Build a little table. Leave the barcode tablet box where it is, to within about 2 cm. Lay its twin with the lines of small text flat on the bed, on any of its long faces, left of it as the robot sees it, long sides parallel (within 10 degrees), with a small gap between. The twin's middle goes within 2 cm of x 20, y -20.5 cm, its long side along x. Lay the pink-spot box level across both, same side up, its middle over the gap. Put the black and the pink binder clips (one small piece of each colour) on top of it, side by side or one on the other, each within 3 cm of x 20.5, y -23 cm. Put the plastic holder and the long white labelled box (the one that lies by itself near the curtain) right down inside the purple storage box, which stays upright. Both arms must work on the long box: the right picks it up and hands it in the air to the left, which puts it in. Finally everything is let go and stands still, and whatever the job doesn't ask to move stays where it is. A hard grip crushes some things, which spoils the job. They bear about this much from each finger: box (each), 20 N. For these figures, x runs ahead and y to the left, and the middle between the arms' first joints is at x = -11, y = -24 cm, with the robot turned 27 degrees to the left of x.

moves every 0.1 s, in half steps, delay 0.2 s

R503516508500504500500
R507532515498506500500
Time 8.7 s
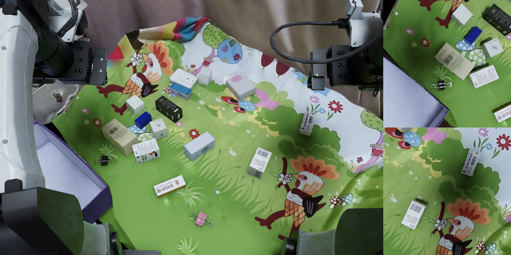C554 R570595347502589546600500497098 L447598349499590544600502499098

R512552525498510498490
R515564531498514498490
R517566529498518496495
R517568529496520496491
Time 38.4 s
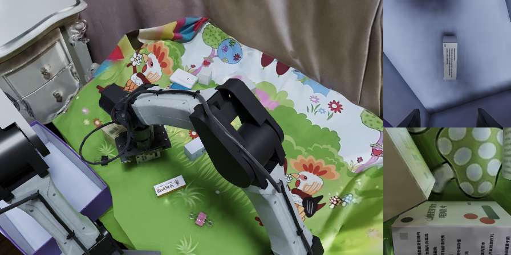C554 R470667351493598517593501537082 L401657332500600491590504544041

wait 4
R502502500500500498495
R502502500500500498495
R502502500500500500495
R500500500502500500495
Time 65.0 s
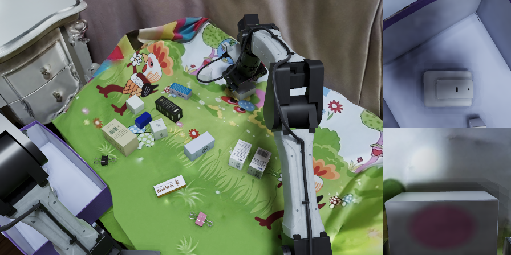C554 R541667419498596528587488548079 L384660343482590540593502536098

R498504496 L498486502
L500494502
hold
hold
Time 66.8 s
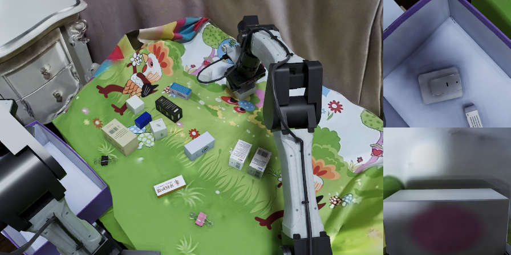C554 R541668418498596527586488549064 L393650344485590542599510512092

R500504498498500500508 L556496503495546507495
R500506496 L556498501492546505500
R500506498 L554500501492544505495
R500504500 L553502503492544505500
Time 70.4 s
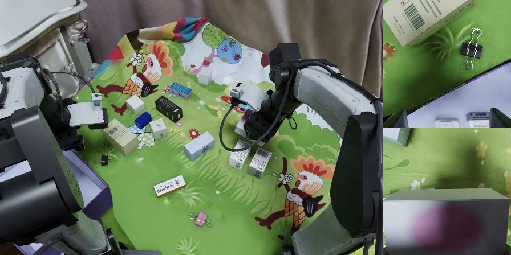C554 R541646358480595524554490584064 L434644348510597524528520406059

R495526462498488504500 L523538486488522501500
R494526480494494505500 L521544484486516499500
R495530488492496503500 L520548482486512499500
R495534488490498503500 L519548484488508499500
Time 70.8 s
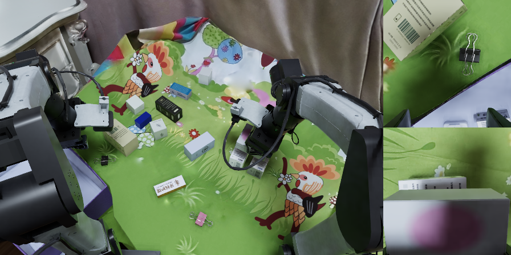C554 R541651350479596520548492587064 L437645348510597522516520403056

R495532486490498503500 L517548484486506497500
R495524486492500503500 L514542483486506497500
R497522486492500503500 L513542485488504497500
R497524486492500503500 L512546483488504497500
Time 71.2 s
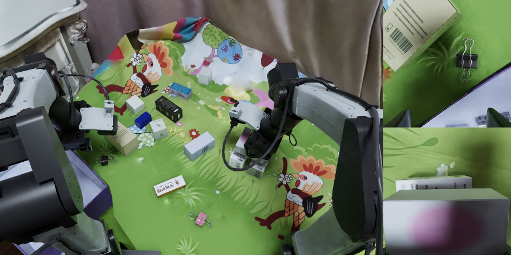C554 R541655350479596517548495588064 L438647348510597522513520403056

R497526488490500501500 L512548483486504495500
R495524488490500501500 L510546483486502495500
R497518488492500501500 L510544483487502495500
R497508492 L510540481487502495500
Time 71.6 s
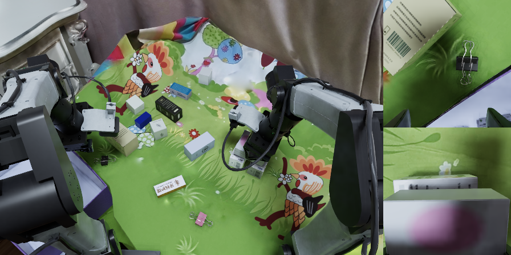C554 R541658350479597512548499588064 L438649349510597522512520403056

R497502494 L510536481487502495500
R497502494 L510534483487502495500
R497502494 L510534483487502495500
R497502494 L510534483487502495500
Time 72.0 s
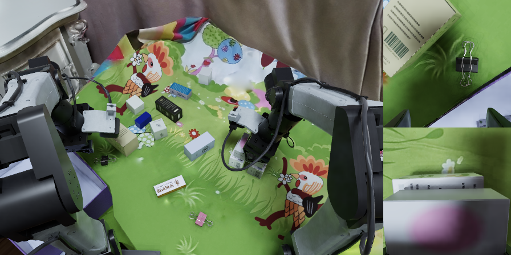C554 R541659349479597511548500588064 L438650349510597522512520403056

R497502494 L509528485490502497500
R499502494 L505516491494502499500
R497502494 L502506498
R497502494
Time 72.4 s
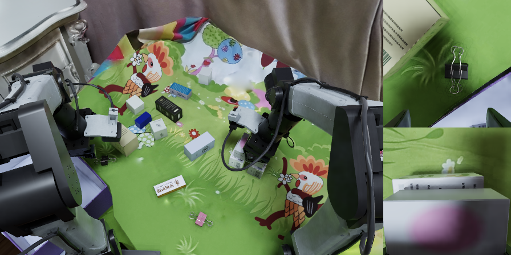C554 R541659349479597511548500588064 L440653347512598517512515402056

R497500494
R498500496
hold
hold
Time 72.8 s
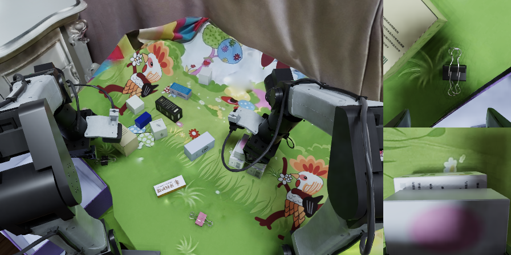C554 R542660349479597510548501588064 L440654346512598516512515402056

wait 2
R498496500502498502526 L500506500
R498496500502498502526 L502514502
R500496502502500502513 L504528502
R500496502 L506538501498502498500
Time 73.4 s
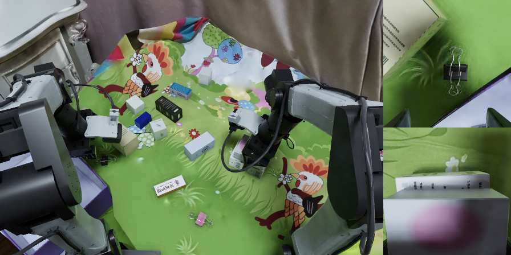C554 R541660349479597510548502588082 L440654347511598517511515402056

R502490502504500500500 L506548499494502499500
R504484502508500501500 L508554499490502497500
R506472501514500503500 L508554495484500496500
R506462499516500503500 L505550493481500494500
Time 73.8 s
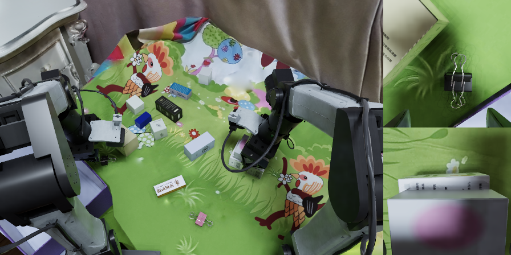C554 R541658348478597512548500588089 L440662348512598515510514401056

R506454501514498503500 L504536498486498495495
R510456501510498501500 L500520504492498499495
R510462501506500499500 L497508510498498500495
R511462509508500499500 L495502513500498500495
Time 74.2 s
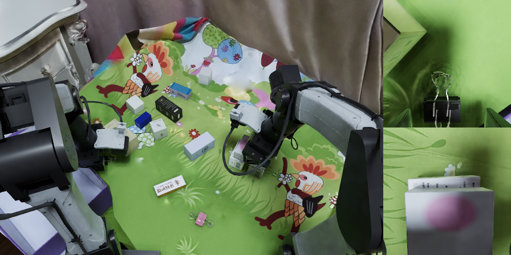C554 R541652347476595518548495588089 L442670346516599504509502400051

R510460517508500499500 L495500513500496500495
R510460521510500499500 L495498514500496502495
R508462521508500501500 L494496517500496502495
R508462517508500499500 L494496517502496502495
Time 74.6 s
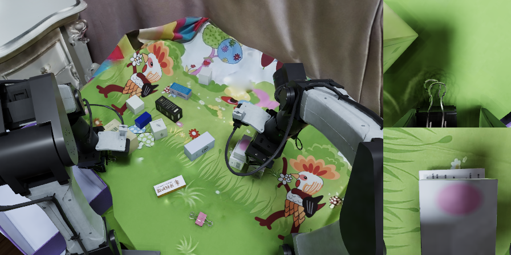C554 R541649346476595518548495588089 L442672345516599501509500400045

R508462517508500499500 L494496517
R508464519508500499500 L495498514502496500500
R508470519508500499500 L495498514
R508476519508500499500 L495498514
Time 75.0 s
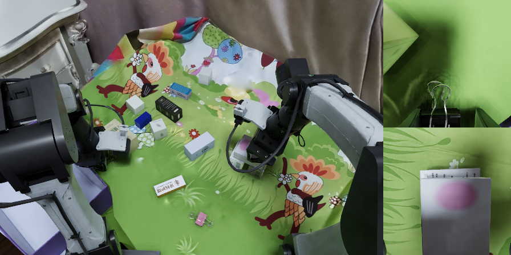C554 R542646346476595519548495588089 L442672345516599501508499400039

R508480517506500499500 L495498513
R508480517 L495498513
R508480517506500499500 L495498513
R508482517506500499500 L497498508
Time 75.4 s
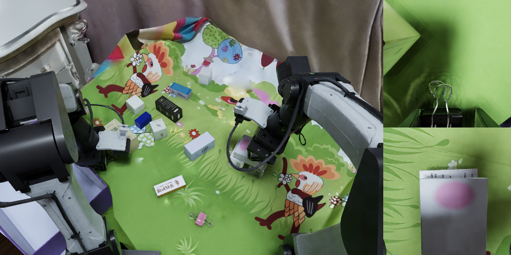C554 R542645346476595519548495588089 L442672346516599501509500400039

R505488514 L499498506
R503494508 L498498504
L498498504
hold
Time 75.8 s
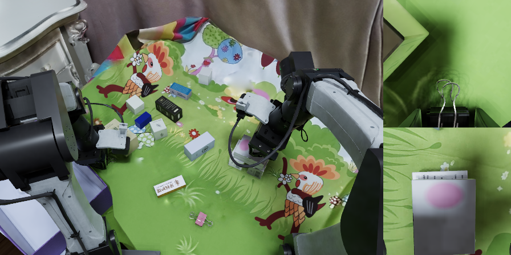C554 R543643348476595522548492588089 L442672347516599501510500400039

hold
hold
hold
hold
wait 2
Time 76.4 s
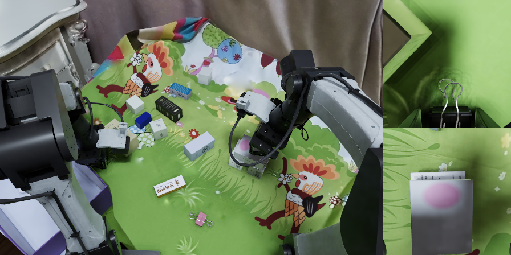C554 R543643348476595522547492588089 L442672347516599501510500401039

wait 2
R514496495500510502500 L500498500500500500495
R525490492500522502500 L500498500500500500495
R543484484500536502500 L500498500500500500493
R550476477500546504500 L500500498500500500493
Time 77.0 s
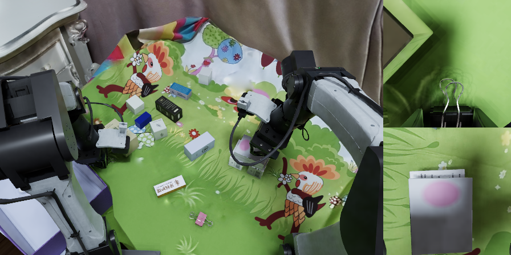C554 R545643348477595522550493586089 L442672347516599502510500401035

R558476475500552504495 L502500498500500500493
R560482472498554502495 L502500498500502500493
R560486470496554502495 L500500498500500500493
R561488468496556502500 L500500498500500500495
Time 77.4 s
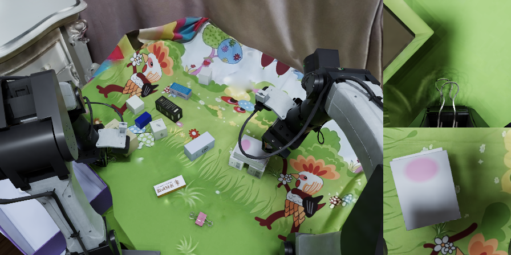C554 R553638346480594528570493571084 L442672347516599502510500401028

R564488470496556502500 L502492498502500502506
R565486470496556500500 L502486500504500502500
R564486470496556500495 L500468500512500503500
R566480474498556500495 L500452500521500506500
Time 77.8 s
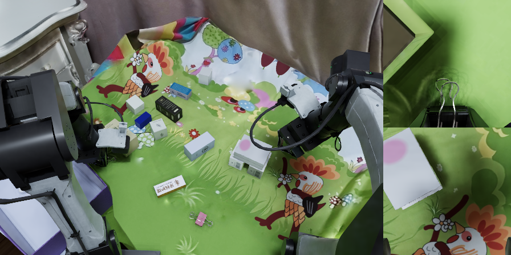C554 R562635343485594531585497553083 L442672347516599502510500401028

R564476476500556500495 L502428498525500506500
R564472478502556498500 L505420493525502506500
R547478484502540496500 L505442493516502503500
R543480486502538496500 L521446492508498499500
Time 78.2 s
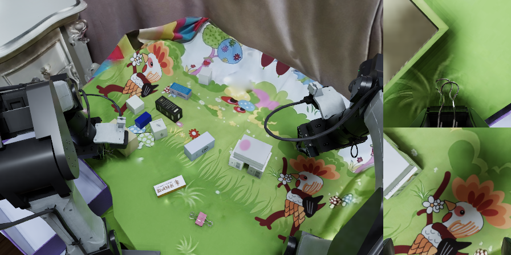C554 R572633339491594532596500527076 L441663349512598513510512401028

R547480484500540498500 L537444491500494496500
R545480484500538498500 L538436500504492498500
R545480484500538496495 L551442511508484499500
R543482484500536496495 L567460508506476497500
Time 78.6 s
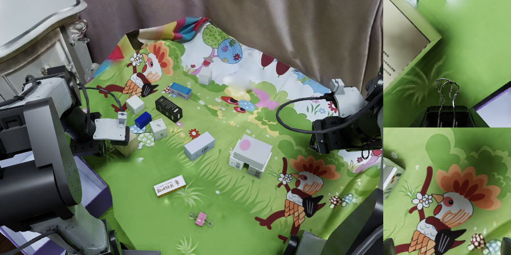C554 R578630337496594533600501508076 L445655347512598514510513401028

R547482482498538496500 L580472501500470496500
R535488487498530496500 L554480497500472496500
R529492489498524496500 L552484495498470498500
R525496488498522498500 L560486494498468498500
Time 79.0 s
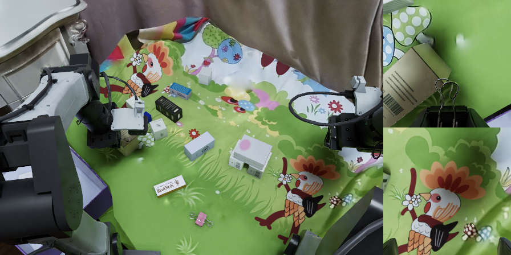C554 R585627335502594533599502489071 L458649348514598517518515403028

R527494487498522498500 L576486493498468496500
R523494490498518496500 L554488495498470498500
R517498492498512496500 L552486497498468498500
R512500495498508496500 L560484500500468498500
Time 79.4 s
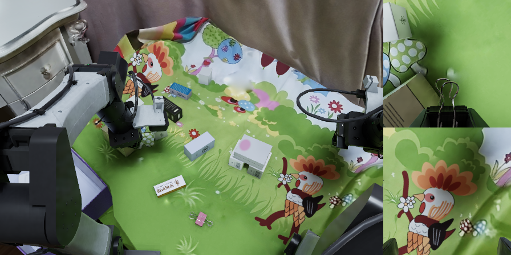C554 R587626334503594533598503482071 L468648347514598516527512405028

R510500495498508496500 L574482501500466498500
R508500495498506496500 L553482505502470498500
R508500495498506496500 L553484507502468498500
R508500495498504496500 L561488508500468498500
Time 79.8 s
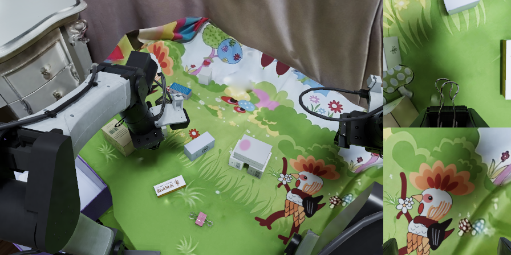C554 R588626333504594533598503479071 L481646346514598516539509408028

R506500497 L577488507500468498500
L553492509500470498500
L553490509500468498500
L561488510500468498500
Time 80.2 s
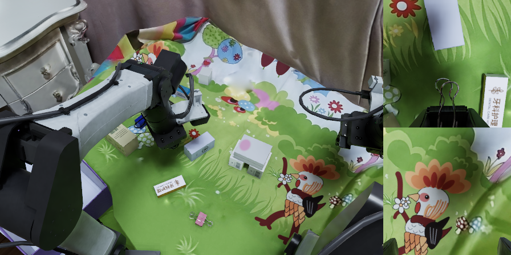C554 R589626333506595532597501478071 L493645345514598516549507413028

L579486509500468498500
L555490507500472498500
L553492507500470500500
L561490506500468500500
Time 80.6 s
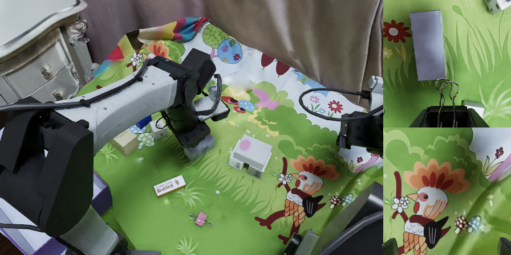C554 R589626333506595532597501477071 L505644346515598516558505419028

L579490507500468498500
L555492505500472498500
L553492507500470500500
L559490507500470500500
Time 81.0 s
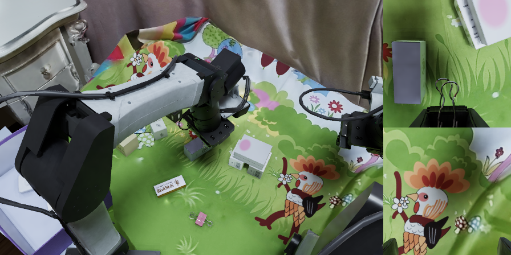C554 R589626333506595532597501477071 L517643345515598516567502426028

L577490507502470498500
L555494505502474500500
L555494507500472500500
L561492508500470500500
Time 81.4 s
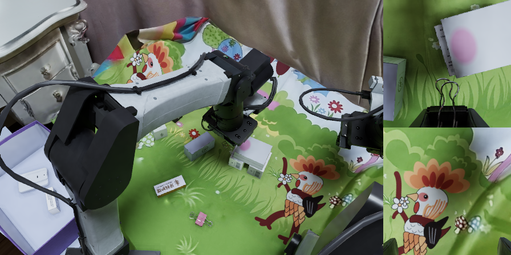C554 R589626333506595532597501477071 L527641345515598516574500433028

L579492509502470498500
L555496505502476500500
L547512508502476500500
L541524510502476500500
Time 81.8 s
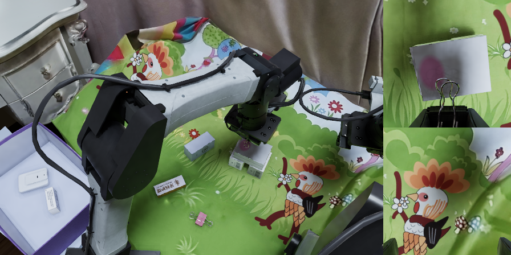C554 R589626333506595532597501477071 L539640345515598516581497442028

L537526509502480502500
L523534508503486506500
L509530511503490506500
L503530512503494508500
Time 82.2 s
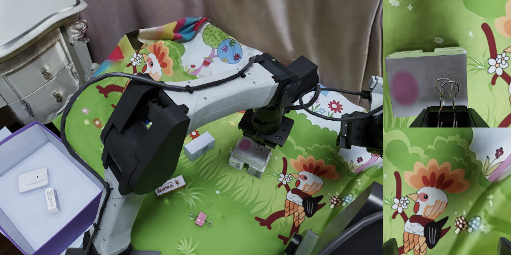C554 R589626333506595532597501477071 L545644344514598515586495449028

L501528510503496508500
L501526510505498508500
L501520510505498506500
L499520510505498506500
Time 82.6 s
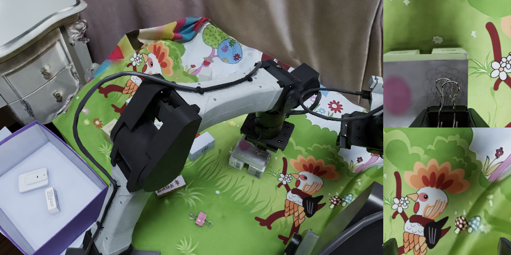C554 R589626333506595532597501477071 L546649345511598513588496452028

L499524508503498508500
L497528506503498510500
L497526506503498508500
L497516506505498506500
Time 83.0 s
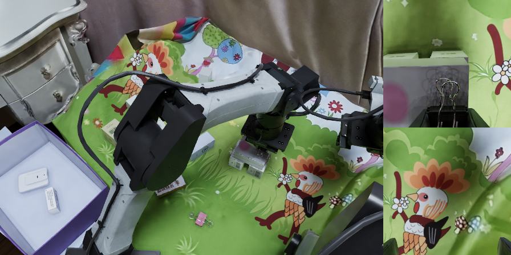C554 R589626333506595532597501477071 L546651345510599513588497452028

L499510506505500506500
L496510504505500506500
L496510504505500506500
L496510504505500506500
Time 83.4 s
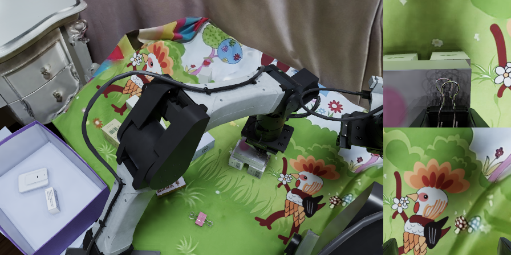C554 R589626333506595532597501477071 L546652345510599512588497452028

L496510504503500506500
L496508504
L498504502
hold
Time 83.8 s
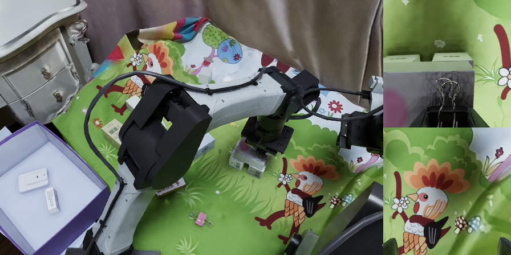C554 R589626333506595532597501477071 L546654346507599513588500452028

L500496500
L500496500
L500496500
L502496500
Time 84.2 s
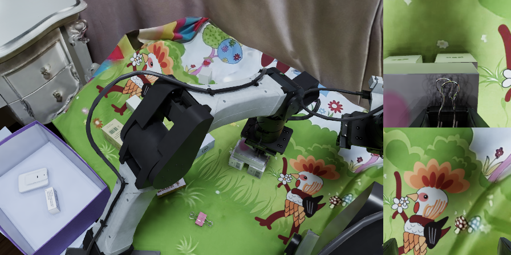C554 R589626333506595532597501477071 L546654346507599514588501452028

L502496500
L502496500
L502496500
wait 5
L500498500500500500515
L500498500500500500515
L500498500500500500509
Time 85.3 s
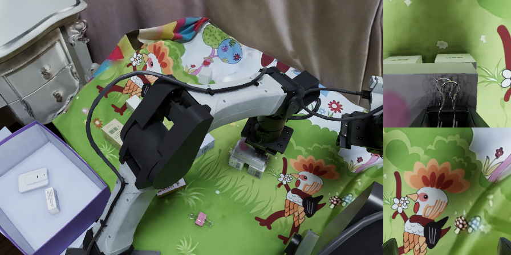C554 R589626333506595532597501477071 L546653346507599514588501452034

hold
L500492500502500498500
L500484498504500496500
L498466498505500493500
L498450496509500489500
L489422489509500489500
L480404480509500489500
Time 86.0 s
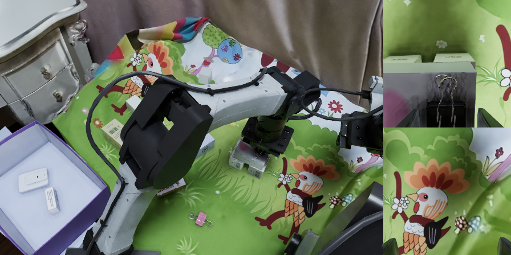C554 R589626333506595532597501477071 L546653346507599514588500452042

L474420474509514493500
L474442476511530493500
L463472467510544497500
L454492460508552501500
